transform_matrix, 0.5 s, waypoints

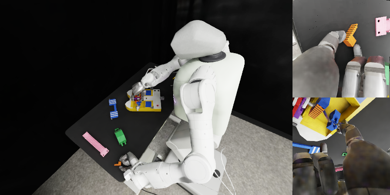R 432 80 106, 6 3 -100, -85 -52 -7, 47, tips -51 -69 199, -48 -126 200, -24 -79 96, -4 -83 91, 16 -88 80. L 257 529 15, 72 48 -49, 61 -78 13, 29, tips -44 76 197, -44 113 197, -25 76 100, -5 79 94, 14 83 85. Camera -22 656 935, 36 -57 -74, -84 -54 0
right matrix: 0.524 -0.849 0.065 0.432 -0.852 -0.523 0.035 0.080 0.004 -0.073 -0.997 0.106; gripper: 0.047; thumb: -0.051 -0.069 0.199; index: -0.048 -0.126 0.200; middle: -0.024 -0.079 0.096; ring: -0.004 -0.083 0.091; little: 0.016 -0.088 0.080
left matrix: 0.325 0.609 0.724 0.257 0.392 -0.783 0.483 0.529 0.861 0.127 -0.493 0.015; gripper: 0.029; thumb: -0.044 0.076 0.197; index: -0.044 0.113 0.197; middle: -0.025 0.076 0.100; ring: -0.005 0.079 0.094; little: 0.014 0.083 0.085

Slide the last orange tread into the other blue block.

right matrix: 0.524 -0.849 0.062 0.432 -0.852 -0.523 0.033 0.080 0.005 -0.070 -0.998 0.106; gripper: 0.049; thumb: -0.050 -0.069 0.199; index: -0.048 -0.125 0.200
left matrix: 0.327 0.607 0.725 0.261 0.384 -0.786 0.485 0.532 0.864 0.119 -0.490 0.012; gripper: 0.022; thumb: -0.044 0.077 0.196; index: -0.043 0.111 0.196
